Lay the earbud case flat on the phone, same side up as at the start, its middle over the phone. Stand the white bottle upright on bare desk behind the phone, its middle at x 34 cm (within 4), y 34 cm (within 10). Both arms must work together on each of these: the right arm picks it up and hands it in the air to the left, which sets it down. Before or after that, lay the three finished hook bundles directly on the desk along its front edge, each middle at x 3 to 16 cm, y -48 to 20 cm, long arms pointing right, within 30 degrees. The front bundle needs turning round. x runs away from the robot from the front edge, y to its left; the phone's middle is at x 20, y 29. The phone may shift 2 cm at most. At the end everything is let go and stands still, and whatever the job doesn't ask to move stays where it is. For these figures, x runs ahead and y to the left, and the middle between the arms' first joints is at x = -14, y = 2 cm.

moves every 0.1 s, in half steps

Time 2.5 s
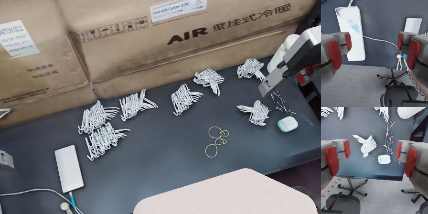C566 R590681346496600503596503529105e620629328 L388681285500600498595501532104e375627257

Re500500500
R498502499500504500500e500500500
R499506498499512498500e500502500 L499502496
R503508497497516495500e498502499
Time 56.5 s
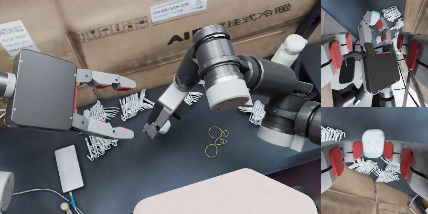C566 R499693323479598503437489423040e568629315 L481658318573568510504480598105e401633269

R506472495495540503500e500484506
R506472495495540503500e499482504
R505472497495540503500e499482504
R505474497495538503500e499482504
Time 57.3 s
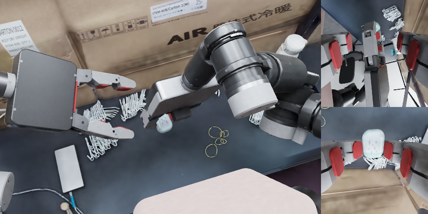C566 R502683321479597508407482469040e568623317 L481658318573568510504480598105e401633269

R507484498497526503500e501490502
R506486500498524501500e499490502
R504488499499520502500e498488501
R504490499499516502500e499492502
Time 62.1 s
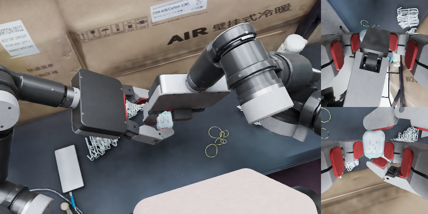C566 R503679321478597511403480489040e568620318 L504679319574567506486506599056e417647266

hold
hold
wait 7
R500500500500500500532
R500500500500500500532
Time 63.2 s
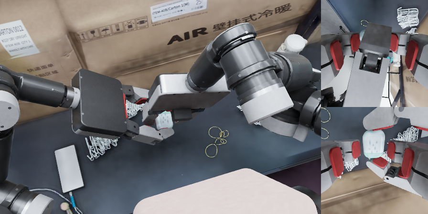C566 R503679321478597511403480489058e568620318 L504679319574567506486506599055e417647266

R500500500500500500510
hold
hold
hold
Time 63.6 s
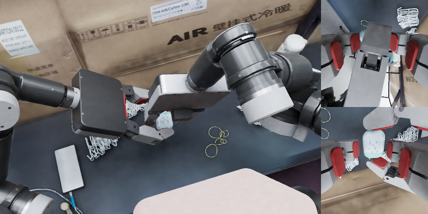C566 R503679321478597511403480489068e568620318 L504679319574567506486506599055e417647266

hold
hold
hold
hold
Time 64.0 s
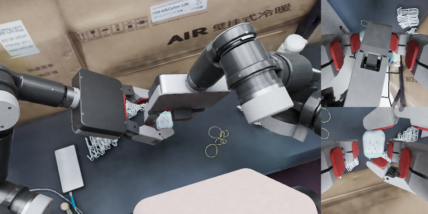C566 R503679321478597511403480489069e568620318 L504679319574567506486506599055e417647266

hold
hold
hold
hold
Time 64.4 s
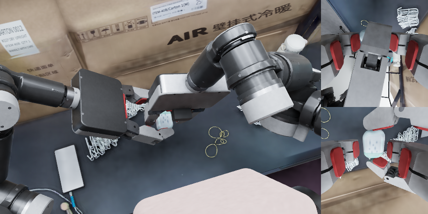C566 R503679321478597511403480489068e568620318 L504679319574567506486506599055e417647266

hold
hold
hold
hold
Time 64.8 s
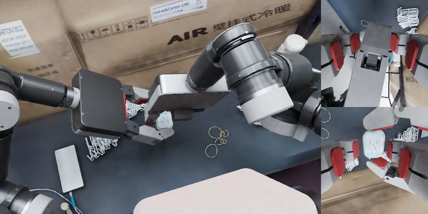C566 R503679321478597511403480489069e568620318 L504679319574567506486506599055e417647266

hold
hold
hold
hold
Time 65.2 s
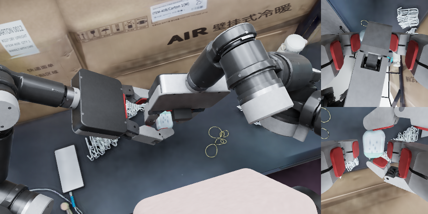C566 R503679321478597511403480489068e568620318 L504679319574567506486506599055e417647266

hold
hold
hold
hold
